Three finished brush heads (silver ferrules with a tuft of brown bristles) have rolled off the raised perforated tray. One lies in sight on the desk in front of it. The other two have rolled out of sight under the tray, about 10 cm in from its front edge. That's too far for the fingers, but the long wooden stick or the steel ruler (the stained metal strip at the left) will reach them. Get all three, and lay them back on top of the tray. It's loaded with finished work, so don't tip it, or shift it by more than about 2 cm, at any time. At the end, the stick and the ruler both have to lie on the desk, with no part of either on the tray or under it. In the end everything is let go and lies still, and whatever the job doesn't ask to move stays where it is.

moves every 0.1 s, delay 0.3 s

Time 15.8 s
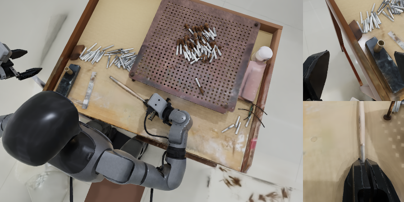C577 R493683292428550548555500583004e515663225 L401651321560557556569499428080e366648266

R501496497
R503490495500500502497
R504483494
R504478495503499502497
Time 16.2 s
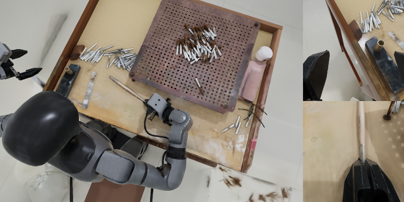C577 R494683292428550548556501583004e516663224 L401651321560557556569499428080e366648266

R502484497
R500491499
R499496500
R500497500
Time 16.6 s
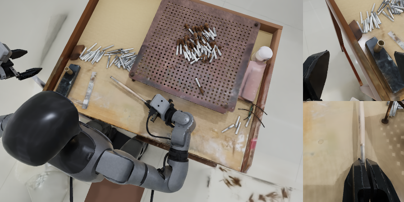C577 R495678290427548548556502583004e516661223 L401651321560557556569499428080e366648266

R500498500
R500498500
hold
hold
hold
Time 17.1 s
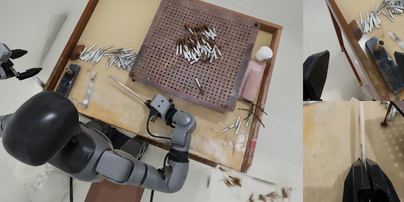C577 R495677290426548548555502583004e516660223 L401651321560557556569499428080e366648266

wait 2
R508499487501505501497
R516498475502510503497
R514496479503509502497
R515491481506510501497
R517493476506512502497e483493470
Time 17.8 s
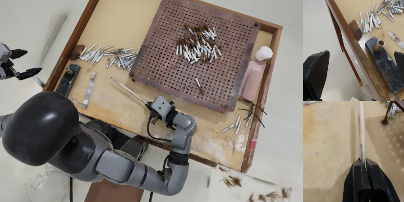C577 R497678287428547550559503581004e515660220 L401651321560557556569499428080e366648266

R518494474505512503497e482492470
R519491475508514502497
R520492473509517503497
R519494472509519504497
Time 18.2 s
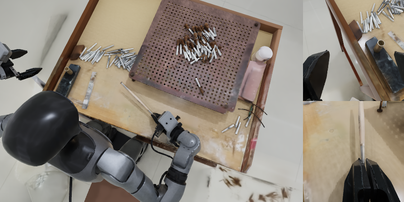C577 R502677277434543561569503572004e509659208 L401651321560557556569499428080e366648266

R518494475510518504497
R511496484507512503497
R510498485506511503497e485493488
R509499484505511503497e485491488
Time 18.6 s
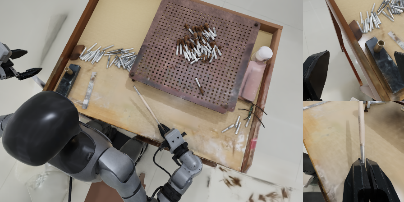C577 R508675268446534577582501557004e500658199 L401651321560557556569499428080e366648266

R509500484505512504497
R506499490504509503497
R505500491503508502497
R505501491503507502497
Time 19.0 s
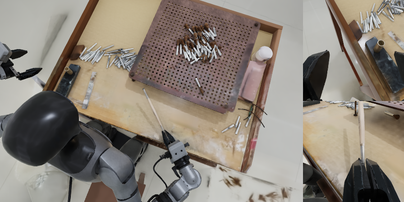C577 R512674262456526586589500546004e494657195 L401651321560557556569499428080e366648266

R505501490502507502497
R505501490502506503497e494493494
R504501490502506503497e494492494
R504502491502506503497
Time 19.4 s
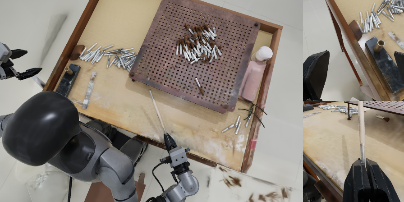C577 R514673260463521590592499538004e490658194 L401651321560557556569499428080e366648266

R504501492502506503497
R502502494501505503497
R501502496500503502497
R501503497
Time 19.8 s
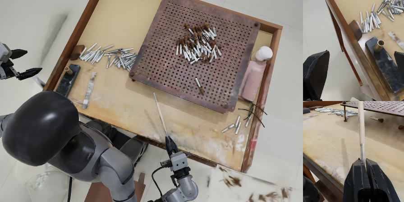C577 R515673257467518593594499534004e489657192 L401651321560557556569499428080e366648266

R500503497
R500503497
R500503497
R500502498
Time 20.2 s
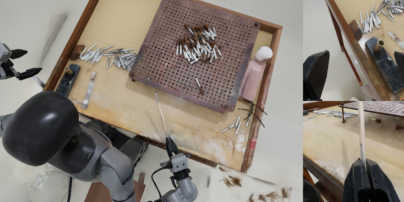C577 R515673257469516594595500532004e488657192 L401651321560557556569499428080e366648266

R500502499
R500501499
hold
hold
hold
